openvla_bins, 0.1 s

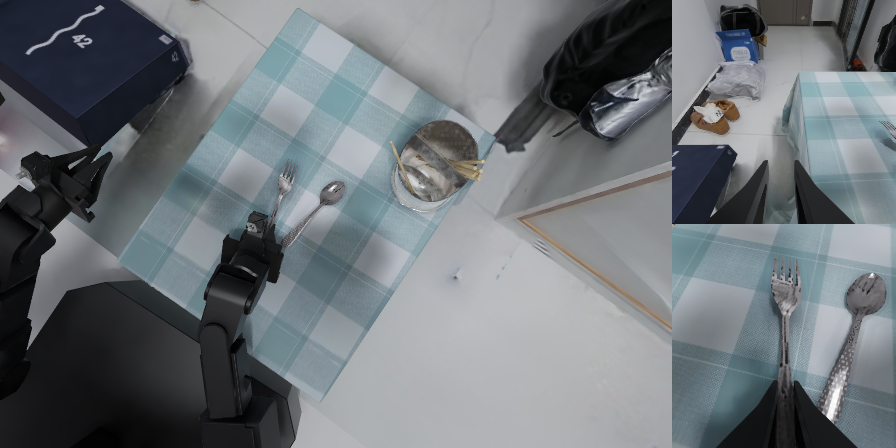R -122 9 906, 23 -60 76, 95 32 -4, 11. L -364 -106 774, 51 -74 43, 84 55 -5, 19. Camera 936, 0 -9 -100

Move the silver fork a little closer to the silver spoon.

129 128 132 127 128 128 0 128 128 128 128 128 128 50
